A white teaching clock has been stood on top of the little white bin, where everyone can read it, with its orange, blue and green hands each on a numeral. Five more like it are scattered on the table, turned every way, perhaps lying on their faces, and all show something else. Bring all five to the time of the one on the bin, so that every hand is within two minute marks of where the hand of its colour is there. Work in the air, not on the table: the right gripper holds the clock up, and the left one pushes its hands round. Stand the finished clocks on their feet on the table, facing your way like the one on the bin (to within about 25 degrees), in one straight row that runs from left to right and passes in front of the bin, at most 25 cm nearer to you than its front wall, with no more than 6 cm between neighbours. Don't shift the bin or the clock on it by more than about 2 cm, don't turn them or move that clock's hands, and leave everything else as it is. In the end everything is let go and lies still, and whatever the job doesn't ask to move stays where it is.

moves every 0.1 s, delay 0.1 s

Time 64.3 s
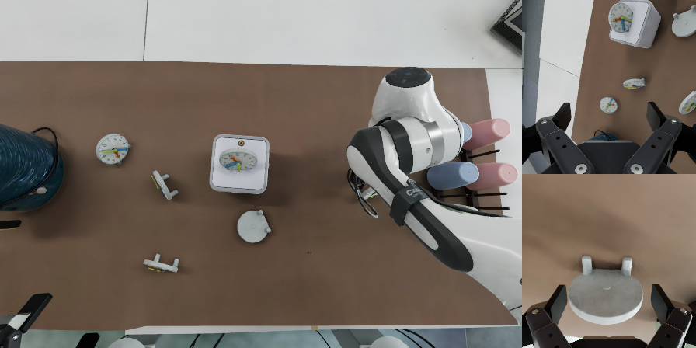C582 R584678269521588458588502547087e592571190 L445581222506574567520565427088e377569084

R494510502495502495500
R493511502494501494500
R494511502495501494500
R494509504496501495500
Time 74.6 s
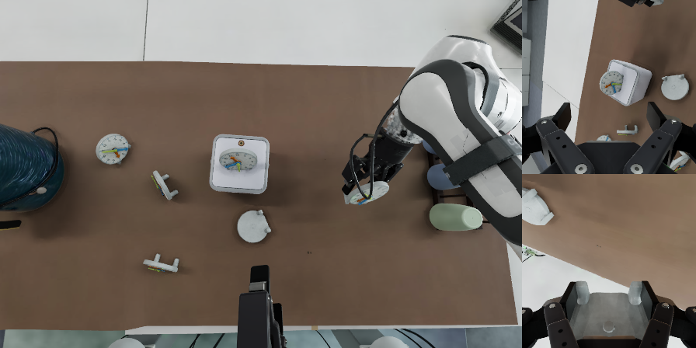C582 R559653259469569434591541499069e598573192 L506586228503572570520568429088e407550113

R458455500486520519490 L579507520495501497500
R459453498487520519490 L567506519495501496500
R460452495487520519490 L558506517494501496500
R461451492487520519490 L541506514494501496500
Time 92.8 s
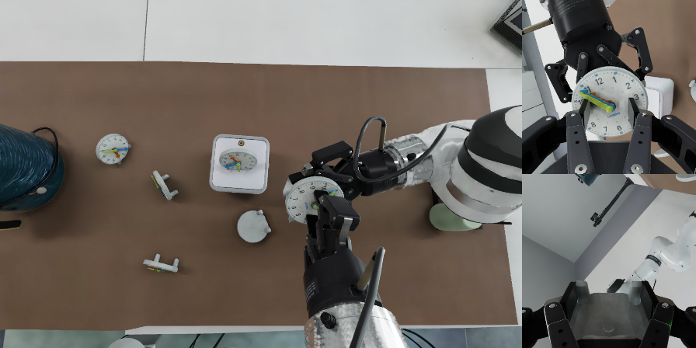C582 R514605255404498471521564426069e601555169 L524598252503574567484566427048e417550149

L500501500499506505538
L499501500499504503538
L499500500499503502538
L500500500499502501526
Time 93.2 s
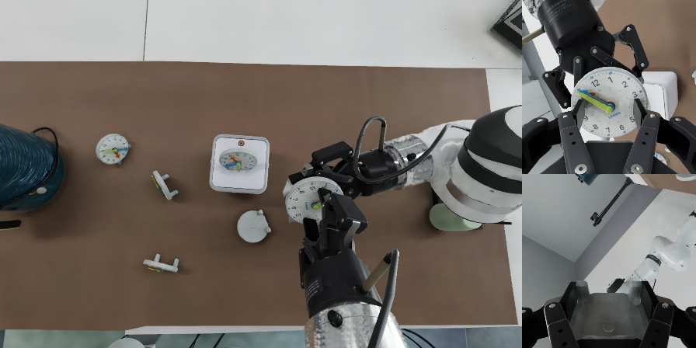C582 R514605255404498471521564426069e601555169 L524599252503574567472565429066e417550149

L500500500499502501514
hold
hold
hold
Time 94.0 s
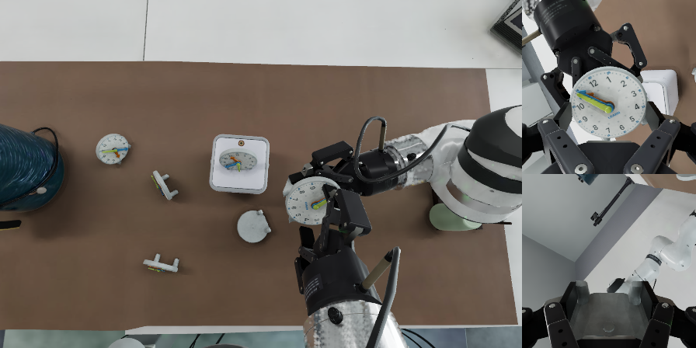C582 R514605255404498471521564426069e601555169 L524599252503575566469564429086e417550150

hold
L500499500501513511500
L500500501501526523500
L500500501501536532500
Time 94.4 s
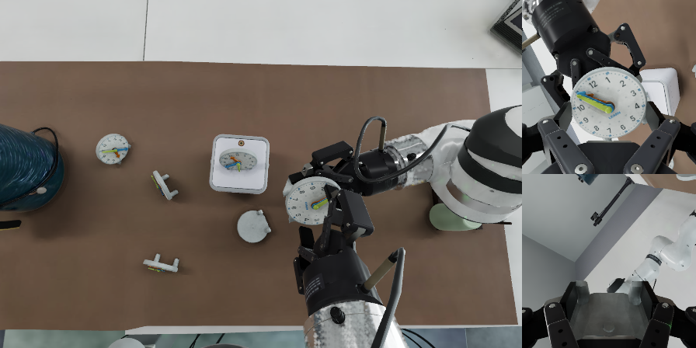C582 R514605255404498471521564426069e601555169 L524599252503575566461562432086e417550150

L500500500502540535500
L500500500502542537500
L500500500502543537500
L500500500502543538500
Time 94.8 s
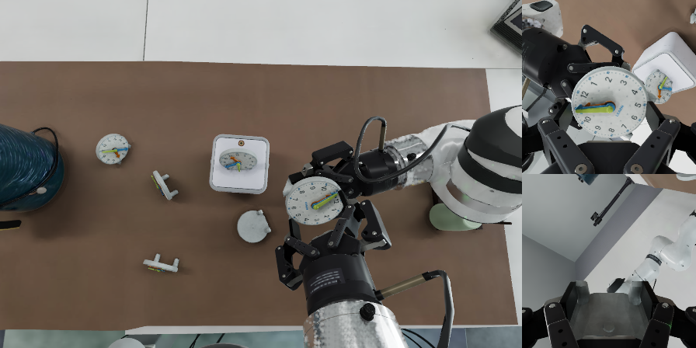C582 R514605255404498471521564426069e601555169 L524599252504575566418540459086e417550150

L499500500502543538500
L499500500501529526500
L499500500501516514500
L500500499501506506481
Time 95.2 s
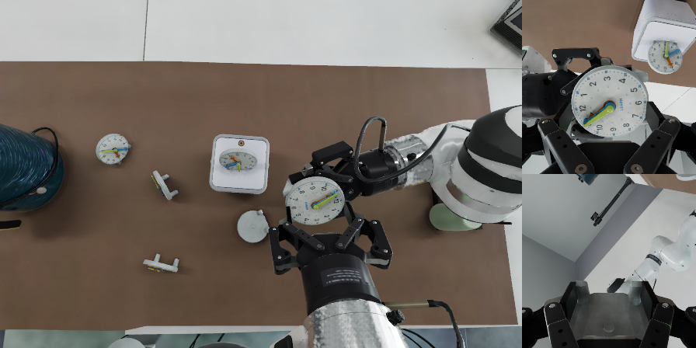C582 R514605255404498471521564426069e601555169 L524599253504575566400508497086e417550150

L500501499501502503481
L500501499501501501482
hold
hold
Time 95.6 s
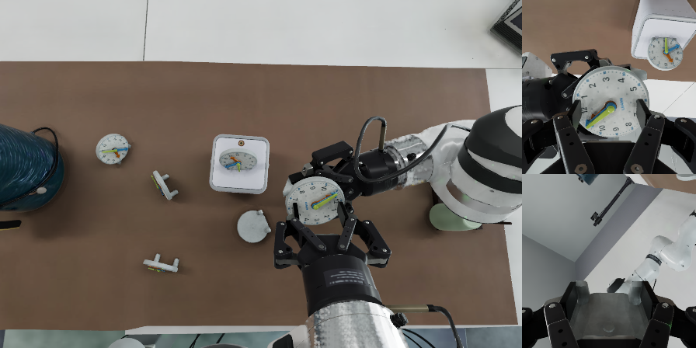C582 R514605255404498471521564426069e601555169 L524599252504575566400505500067e417550150

hold
hold
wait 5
L499499501
L498498501
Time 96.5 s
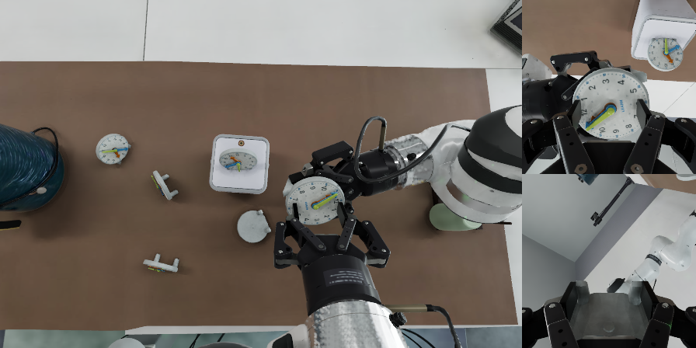C582 R514605255404498471521564426069e601555169 L524599252504575566400505501067e417550150

L498498501
L498498501
L498499501
L498499501
L498499500
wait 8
L500499499499484487500
L500499499499470474500
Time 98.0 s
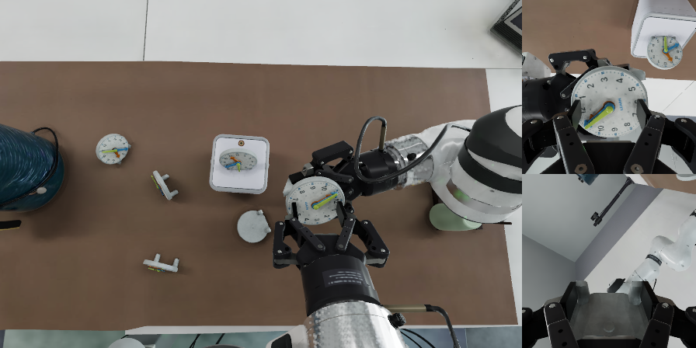C582 R514605255404498471521564426069e601555169 L524599252504575566400506499067e417550149

L500499499498459464500
L500500499498455460500
L500500499498453459500
L501500499498453458500
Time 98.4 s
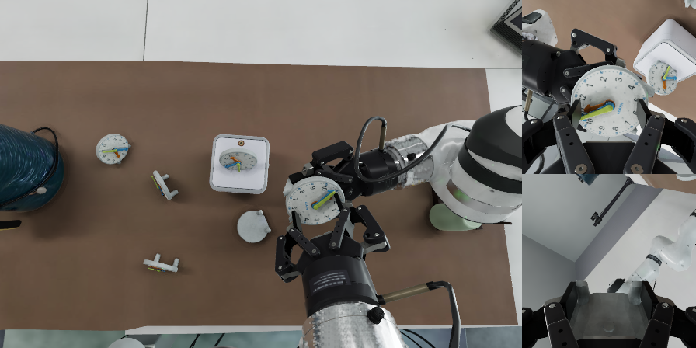C582 R514605255404498471521564426069e601555169 L524598252503574567418540460067e417550149

L501500499497452458500
L501500499497452458500
L502501499497452457500
L502501498497452457500
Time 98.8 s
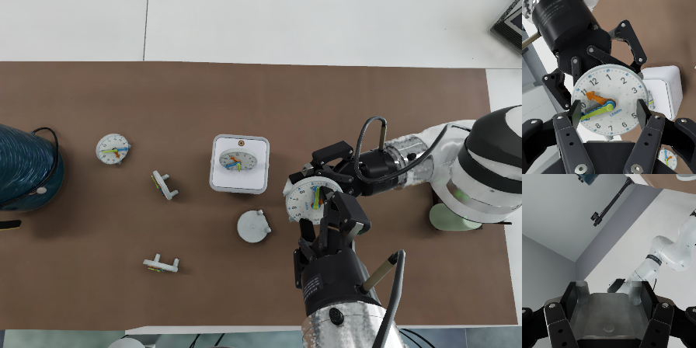C582 R514605255404498471521564426069e601555169 L523598253503574567473565429067e417550149

L503501498498460464500
L503501498498468471500
L503501498498481482500
L503501498498490491500
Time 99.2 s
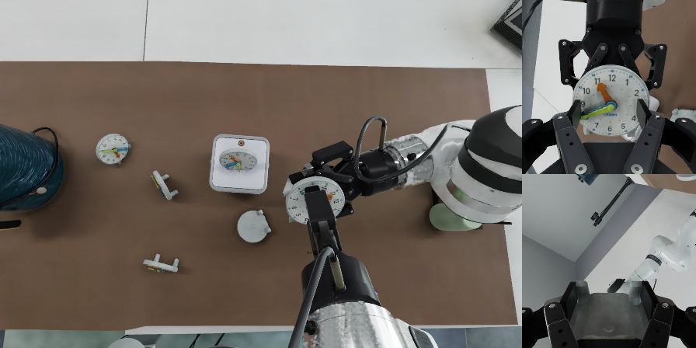C582 R514605255404498471521564426069e601555169 L523598253503574567528564428067e417550149

L502501498499496496520
L503501497499499498520
L503501497499500499519
L502501497499500500508
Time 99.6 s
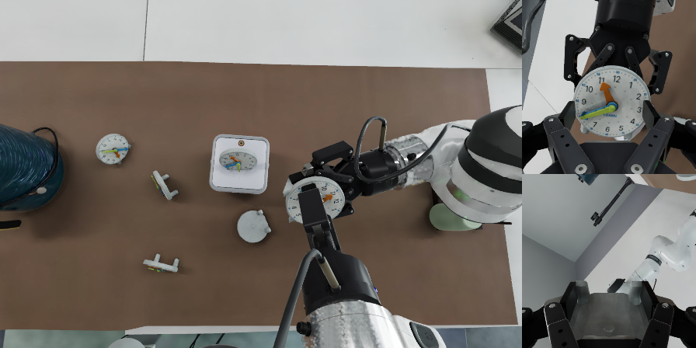C582 R514605255404498471521564426069e601555169 L523598253503574567536562430084e417550149

L502501497
L501501497
L500501498
hold
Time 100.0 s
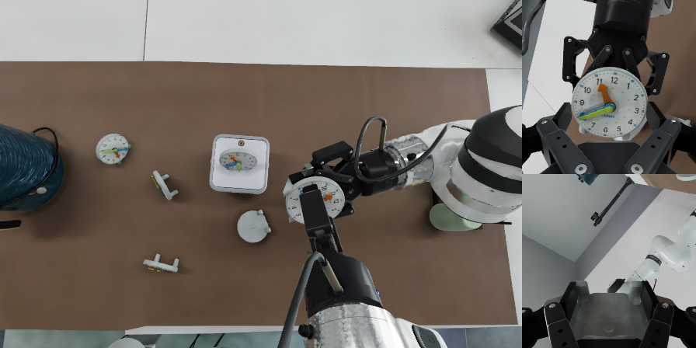C582 R514605255404498471521564426069e601555169 L524598252503574567536562430087e417550149

hold
hold
hold
L501498497499511510500
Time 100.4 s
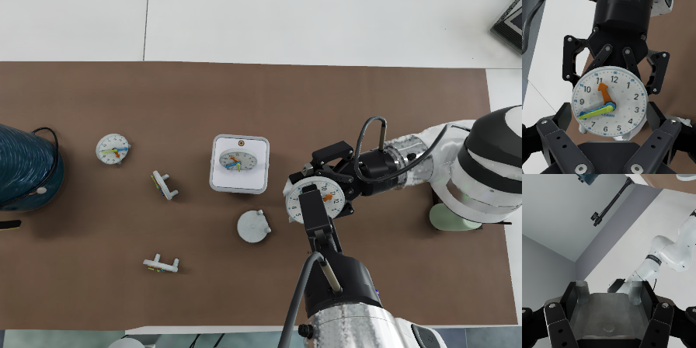C582 R514605255404498471521564426069e601555169 L523598252503574567536562430087e417550149

L501495495499522519500
L501495495500531527500
L501494497501535531500
L500495499501526522500
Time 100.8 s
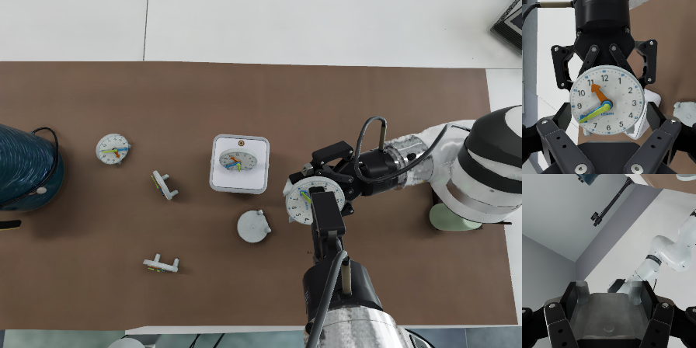C582 R514605255404498471521564426069e601555169 L523598251503575566509566425087e417550148

L501496500500515513500
L501497500500507506463
L501497501500504503463
L501497501500503502463
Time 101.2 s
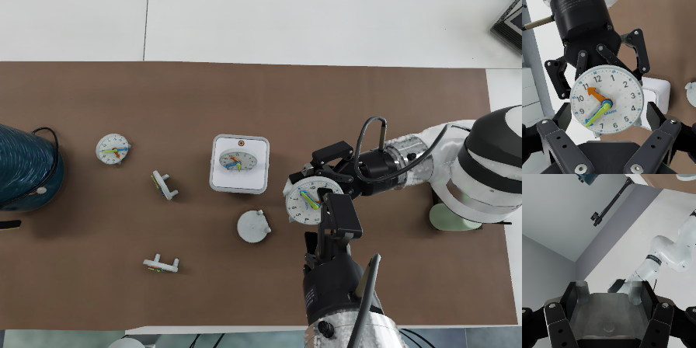C582 R514605255404498471521564426069e601555169 L523598251503575567488566426079e417550148

L501497501500503502478
L501497501500502501493
L501497501
L501498501
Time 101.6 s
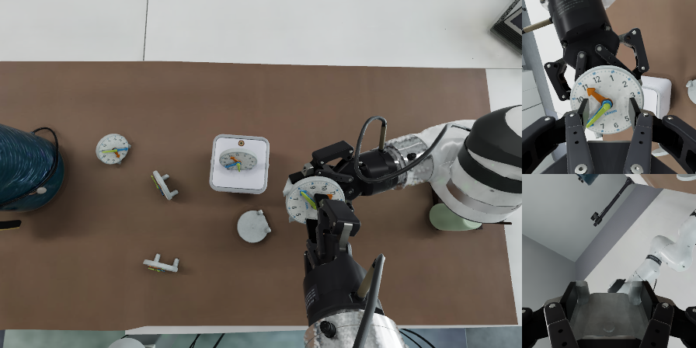C582 R514605255404498471521564426069e601555169 L523598251503575567485566427050e417550148

hold
hold
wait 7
L500500501499485487500
L500500501499470473500
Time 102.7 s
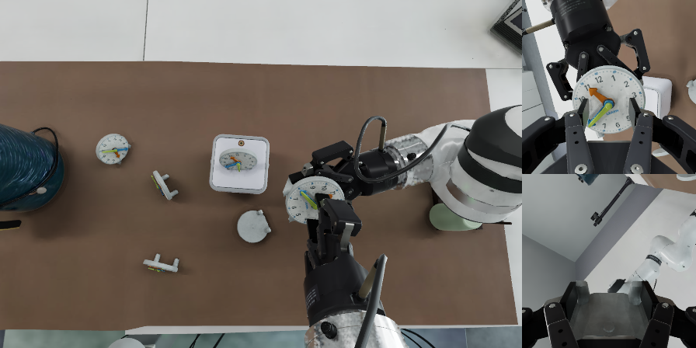C582 R514605255404498471521564426069e601555169 L524597251503575566487566426050e417550148

L500500501498457463500
L501501500498452458500
L501501500498451456500
L502501500499450456500
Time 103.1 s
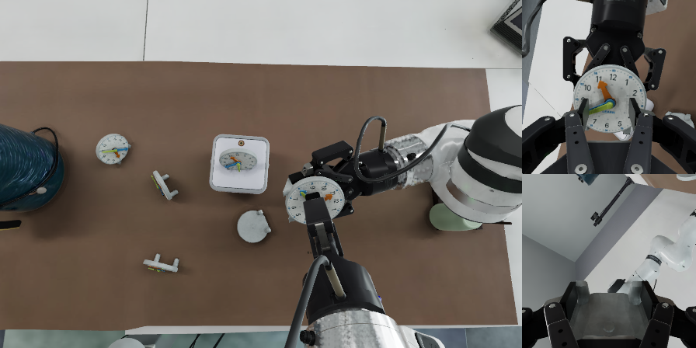C582 R514605255404498471521564426069e601555169 L523597251503575566532562428050e417550148

L502501500499450456500
L502500499499450455500
L503500499499457462500
L503500499499465469500
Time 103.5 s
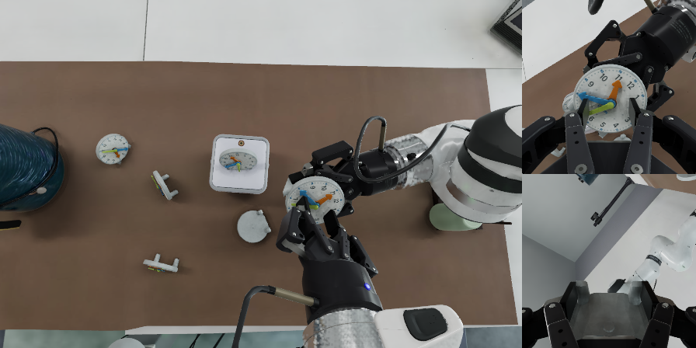C582 R514605255404498471521564426069e601555169 L523597251502575566589528465050e417550148

L503500500500478480500
L503500500500488489500
L503501500500495495500
L503501499500497497500
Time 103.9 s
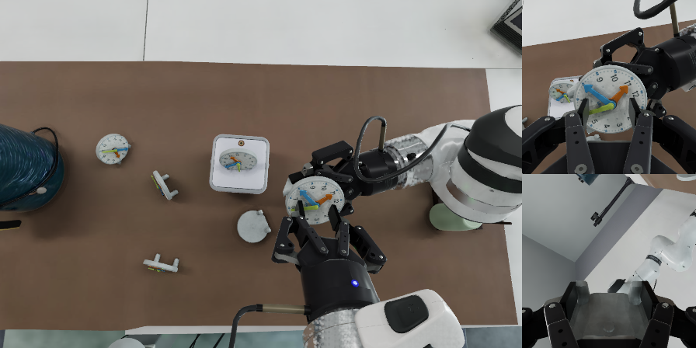C582 R514605255404498471521564426069e601555169 L523597251502575566599509486050e417550148

L503501499500498498515
L503501499500498498515
L503501499500499498515
L502501500
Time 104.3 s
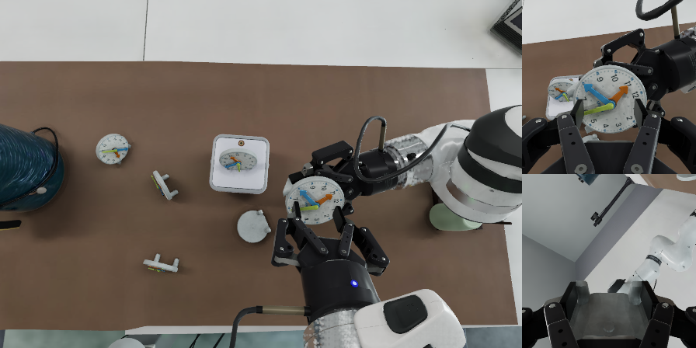C582 R514605255404498471521564426069e601555169 L523597251502575566599508488063e417550148

L502501500
hold
hold
hold
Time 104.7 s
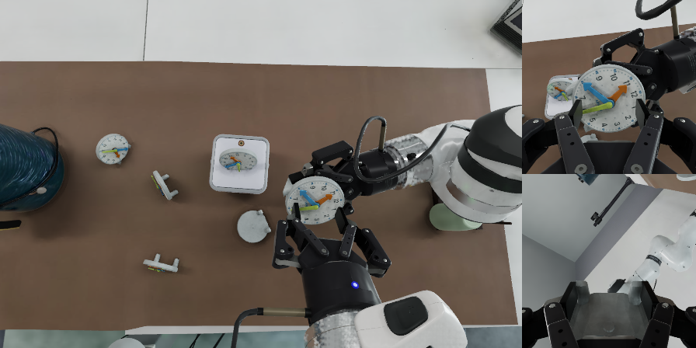C582 R514605255404498471521564426069e601555169 L523597251503575566599507488065e417550148

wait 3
L501493492500500500521
L502484483500500501521
L512478468500500501520
L520474456500499501509
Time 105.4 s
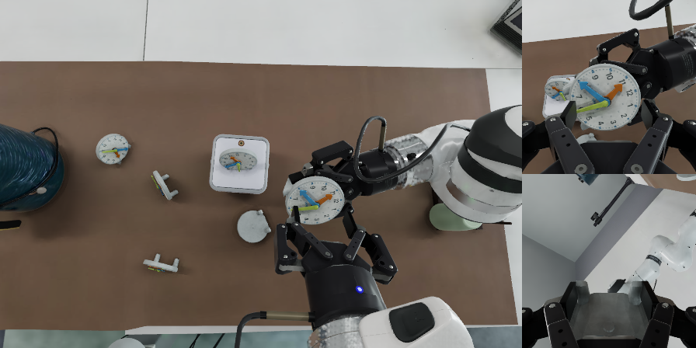C582 R514605255404498471521564426069e601555169 L525596249504575566599506487082e417550148

L524477453
L525482456
L516488474
L509494492
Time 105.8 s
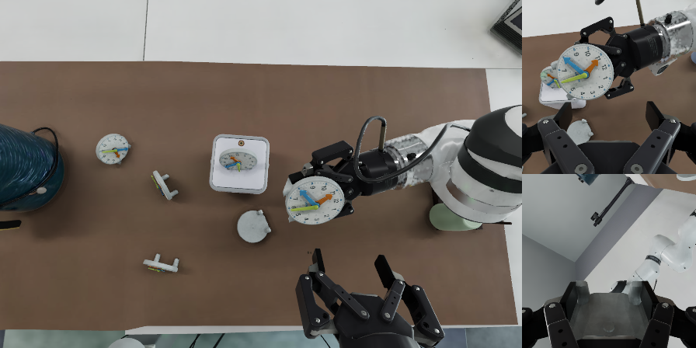C582 R514605255404498471521564426069e601555169 L532590234504576565599506488086e418550146

L504498504
L502500508
L502500507
L501499506
